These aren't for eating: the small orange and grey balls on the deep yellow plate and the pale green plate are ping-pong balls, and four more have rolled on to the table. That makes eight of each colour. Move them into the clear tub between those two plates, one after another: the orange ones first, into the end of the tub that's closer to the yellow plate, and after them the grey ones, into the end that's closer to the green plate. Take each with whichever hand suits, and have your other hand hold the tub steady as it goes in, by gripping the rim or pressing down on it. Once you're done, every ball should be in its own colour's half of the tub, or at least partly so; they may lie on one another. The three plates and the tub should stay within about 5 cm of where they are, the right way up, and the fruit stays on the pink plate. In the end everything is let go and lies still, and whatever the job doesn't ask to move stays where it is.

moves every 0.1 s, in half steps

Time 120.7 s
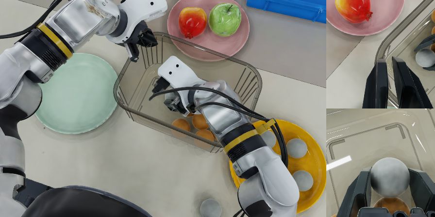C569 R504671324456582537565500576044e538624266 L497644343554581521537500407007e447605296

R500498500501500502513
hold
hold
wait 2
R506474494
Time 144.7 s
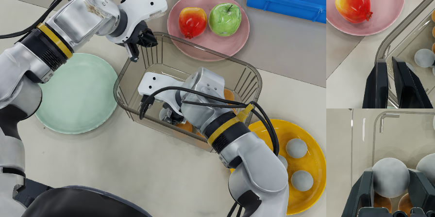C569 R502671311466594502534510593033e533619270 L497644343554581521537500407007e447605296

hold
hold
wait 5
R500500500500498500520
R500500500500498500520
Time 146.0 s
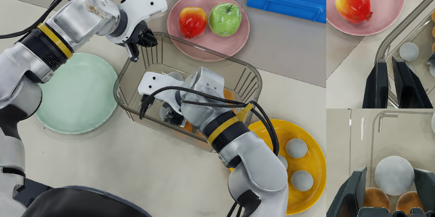C569 R502671312466594503534509594051e533619270 L497644343554581521537500407007e447605296

hold
R503474497
R509450497
R528426495502500506500
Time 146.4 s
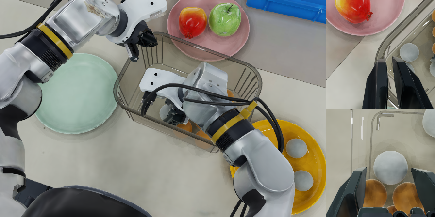C569 R504665312468595504534507594051e536616269 L497644343554581521537500407007e447605296

R541420491502502512500
R560410484506502517500
R568402482508502523500
R577400477512502523500
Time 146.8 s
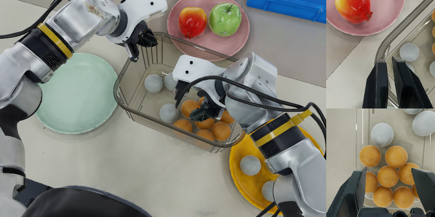C569 R518650310461592509538507592051e548610263 L497644343554581521537500407007e447605296

R580402473513502525500
R572426470512502523500
R562448471511502522500
R562464471510504518500
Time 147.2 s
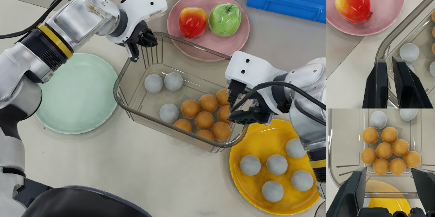C569 R533638305452586517541505591051e557606252 L497644343554581521537500407007e447605296

R542472480507502515500
R546490478506504513500e520488458
R554506472506506513500e520494453
R570518462504510513500
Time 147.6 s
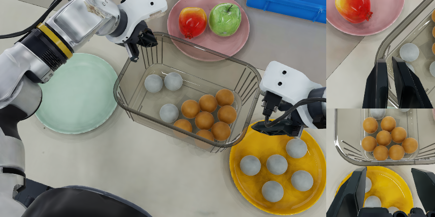C569 R542638300448583521543504590051e561604244 L497644343554581521537500407007e447605296

R544516475506504511500
R542518475508506510500
R549522471508508510500
R559530463508510510500
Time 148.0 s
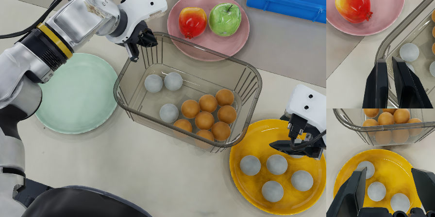C569 R551643293445580524546505589051e563607238 L497644343554581521537500407007e447605296

R544518475507508508500
R543522471509508508500
R546528466509510508500
R553536457509512508500
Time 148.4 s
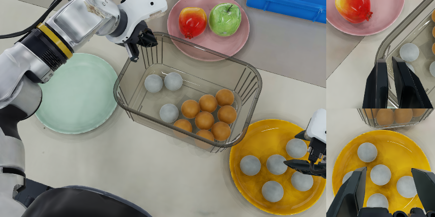C569 R558650287443577528549506587051e564609233 L497644343554581521537500407007e447605296

R540522470508508506500
R535518473508508504500
R532518475506508504500
R528520472506510504500
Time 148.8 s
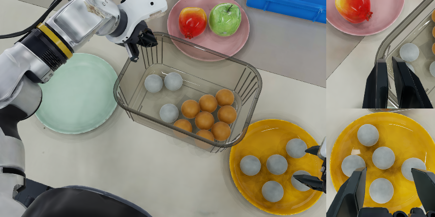C569 R564655282442575532552504585051e564612230 L497644343554581521537500407007e447605296

R525514479505510503500e501498489
R520510483505508503500e500496494
R522510482503508501500
R517512482501506502500
